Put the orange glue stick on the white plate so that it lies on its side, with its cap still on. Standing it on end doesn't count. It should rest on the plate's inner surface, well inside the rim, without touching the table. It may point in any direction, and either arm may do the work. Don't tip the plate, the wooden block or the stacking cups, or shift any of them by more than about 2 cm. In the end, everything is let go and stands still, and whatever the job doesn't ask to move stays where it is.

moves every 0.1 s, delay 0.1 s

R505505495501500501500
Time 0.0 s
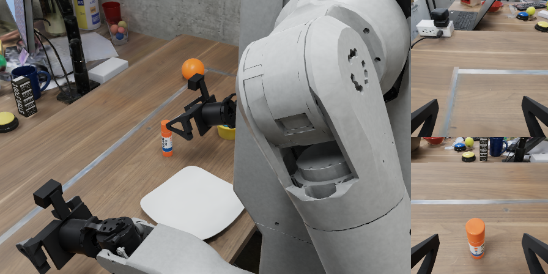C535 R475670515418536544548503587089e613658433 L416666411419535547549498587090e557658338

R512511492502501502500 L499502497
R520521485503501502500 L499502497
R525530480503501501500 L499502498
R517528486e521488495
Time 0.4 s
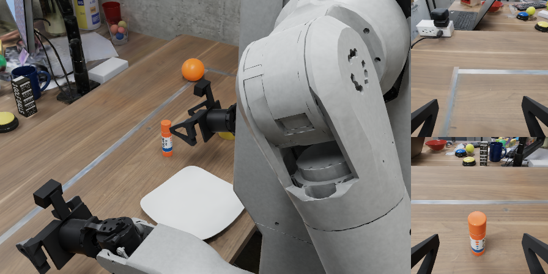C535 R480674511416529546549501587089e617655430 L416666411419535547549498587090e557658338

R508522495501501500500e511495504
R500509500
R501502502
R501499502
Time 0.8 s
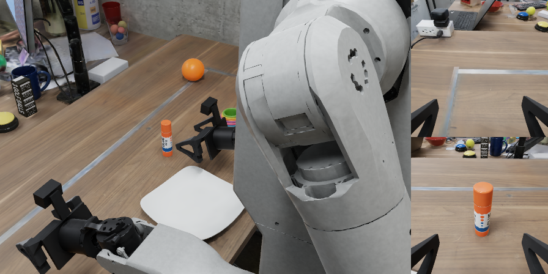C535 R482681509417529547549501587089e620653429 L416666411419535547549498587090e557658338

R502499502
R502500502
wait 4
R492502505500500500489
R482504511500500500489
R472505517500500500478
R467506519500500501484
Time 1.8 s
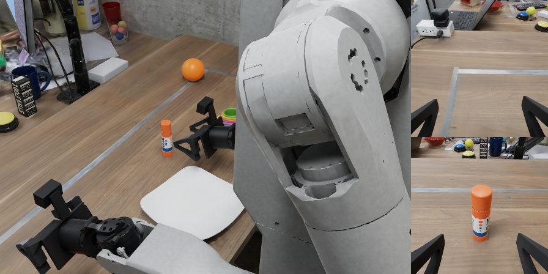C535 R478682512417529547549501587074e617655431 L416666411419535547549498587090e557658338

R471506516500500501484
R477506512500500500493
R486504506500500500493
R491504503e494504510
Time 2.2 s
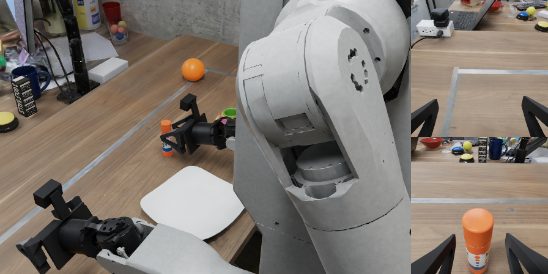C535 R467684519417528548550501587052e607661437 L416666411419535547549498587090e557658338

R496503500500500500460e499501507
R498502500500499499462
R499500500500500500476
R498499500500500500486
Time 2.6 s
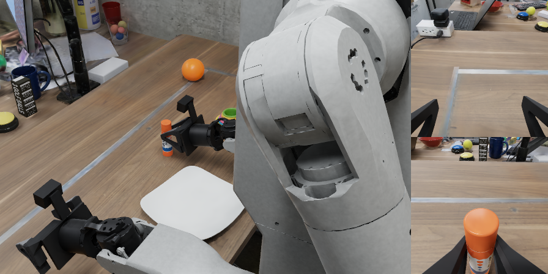C535 R467685518417529547550501587027e607661439 L416666411419535547549498587090e557658338

R499499500500500500487
R499499500500500500487
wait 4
R500492499502497498490
R500485497504494496490
R502479495509487492490
R503478492513483488490
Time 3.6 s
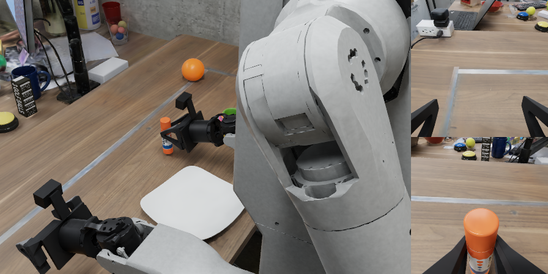C535 R466680517415531542543494590026e610660445 L416666411419535547549498587090e557658338

R506482490514482487490
R505487492510487491490
R506490489510487491490
R505494491507490493490
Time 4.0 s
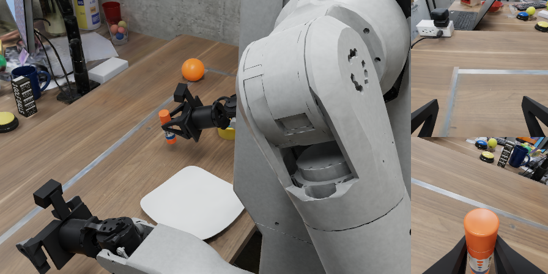C535 R468675515413537532524476594027e617658459 L416666411419535547549498587090e557658338

R505492485508487492490
R505495491507491493490
R506492487509488492490
R505495490507490493490
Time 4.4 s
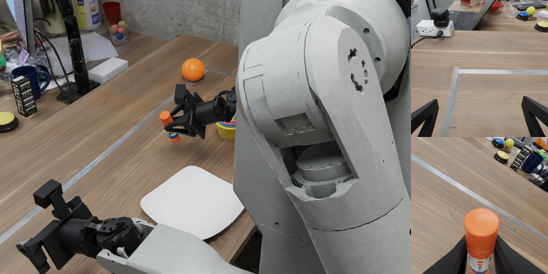C535 R470673510414545523506463593027e622654473 L416666411419535547549498587090e557658338

R505494483509487492490
R505496490508491493490
R507492484510487491490
R509493477513483488490
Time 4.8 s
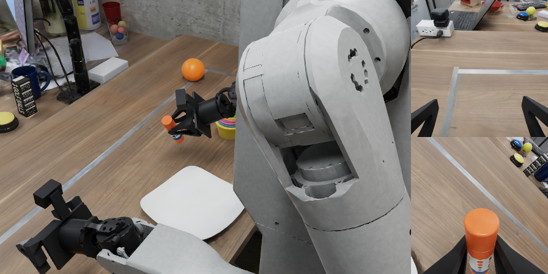C535 R472671505416552516488454588027e625648486 L416666411419535547549498587090e557658338

R511493468516477485490
R513493471518477484490e495469566
R514494470519476484490e487469566
R514496467519475483490e480470563
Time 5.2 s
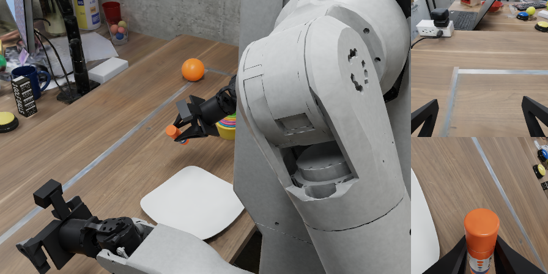C535 R476671492424565504456445571027e624641503 L416666411419535547549498587090e557658338

R514497468519475483490e473474558
R512498471520476484490e467479550
R512499472520476484490e462486542
R512503470520475483490e457492535
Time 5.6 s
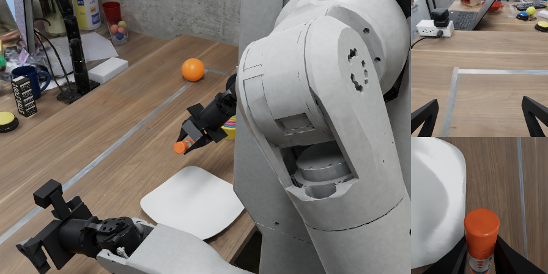C535 R481672480438578499430445545027e616635518 L416666411419535547549498587090e557658338

R513505469521473482490e452498528
R513507469523471481490e448504521
R513509469524469480490e444510515
R512511470525468479490e440514509
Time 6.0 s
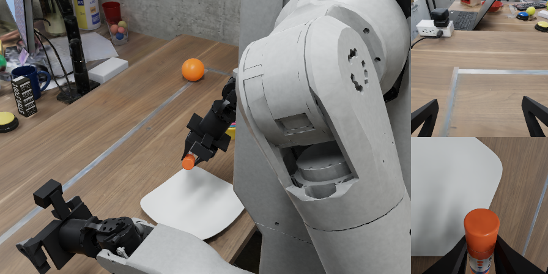C535 R485676472453588500413454516027e605635524 L416666411419535547549498587090e557658338

R509513471526468479490e435516505
R507515475526468479490e433517502
R505518481527467478490e433515500
R502518487525469480490e436512499
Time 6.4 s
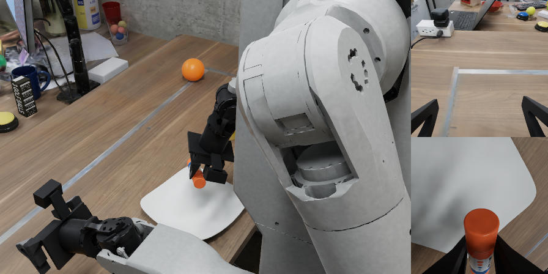C535 R490681463471595508406473480027e590638526 L416666411419535547549498587090e557658338

R498517491523472482490e441509498
R495512496518478487490e452505499
R493507499512485492490e464501501
R492501501505494497490
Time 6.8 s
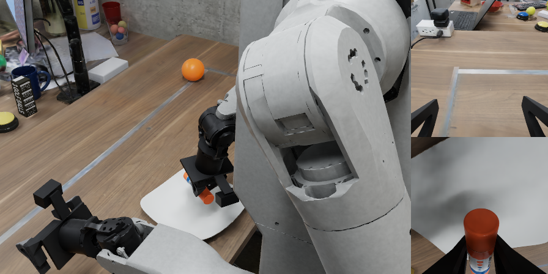C535 R491687460485596523413498450027e575640526 L416666411419535547549498587090e557658338

R496499502
hold
hold
R502501500
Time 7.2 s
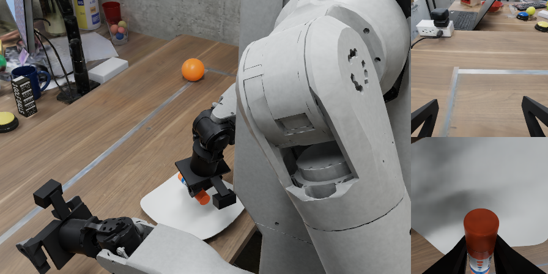C535 R489686460484596524414499449027e572640526 L416666411419535547549498587090e557658338

R502501500
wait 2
R500510500
R500519500
R501523499
R503522498
R501515498e496497503
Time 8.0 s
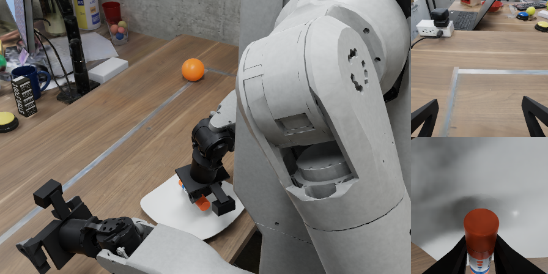C535 R489693461485596525414500450027e573641525 L416666411419535547549498587090e557658338

R500510500e493495506
R497502502
R493497503
R496498501
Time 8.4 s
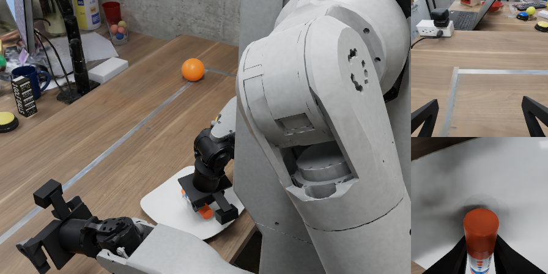C535 R491697460486596524414501449027e572640526 L416666411419535547549498587090e557658338

R498499500
R498499501
R498499501
R498499500
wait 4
R500500500500500501514
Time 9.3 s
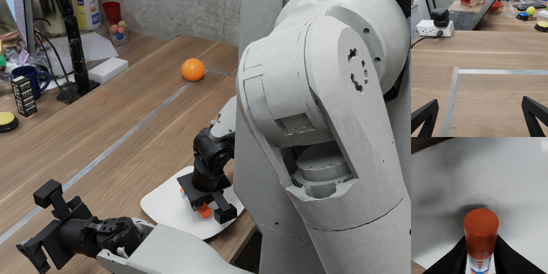C535 R490697460486596524414500449027e572640526 L416666411419535547549498587090e557658338

R500500500500500500514
R501500500500500500512
hold
hold
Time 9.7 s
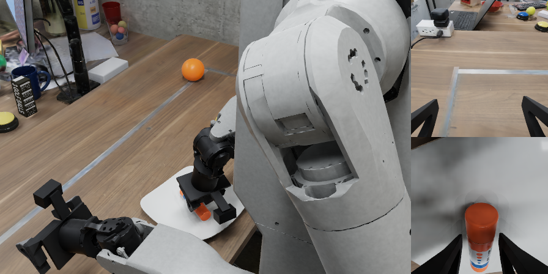C535 R490696460485596524414499449039e572640526 L416666411419535547549498587090e557658338

hold
hold
R500492500500500500517
R501483500500500500517
R499464500499499503528
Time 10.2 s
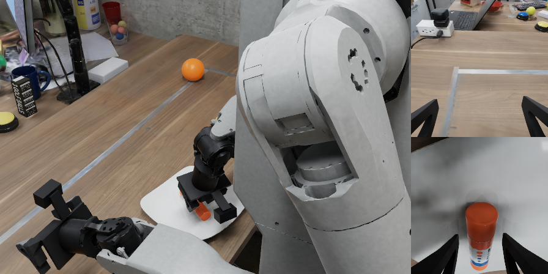C535 R490694460485596524414499449054e571639527 L416666411419535547549498587090e557658338

R498451501497498505520e493482518
R498454502497498506526e495480520
R496463505498498507518
R499482503499499504510
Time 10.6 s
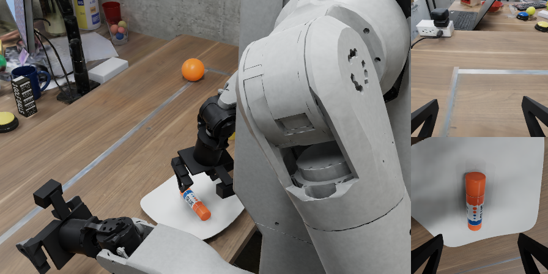C535 R489676460476595520416490447088e570634532 L416666411419535547549498587090e557658338

R502495501
hold
hold
hold
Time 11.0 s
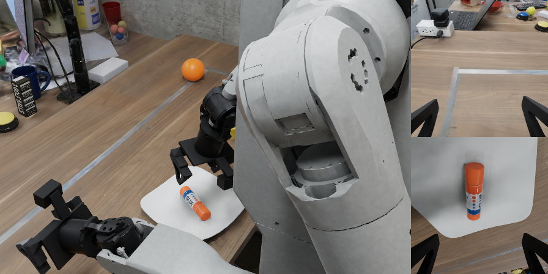C535 R489675460475595520416489447089e571633533 L416666411419535547549498587090e557658338

hold
hold
hold
hold
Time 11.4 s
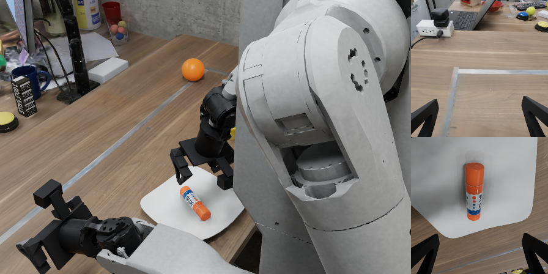C535 R489675460475595520416489447089e571633533 L416666411419535547549498587090e557658338

hold
hold
hold
hold
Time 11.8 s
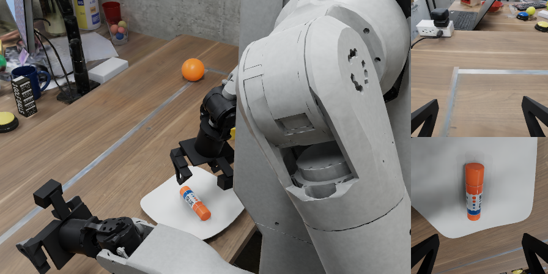C535 R489675460475595520416489447089e571633533 L416666411419535547549498587090e557658338

hold
hold
hold
hold
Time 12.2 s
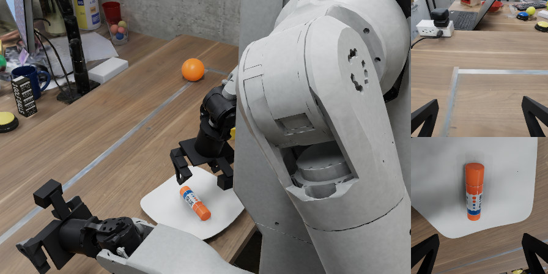C535 R489675460475595520416489447089e571633533 L416666411419535547549498587090e557658338

done
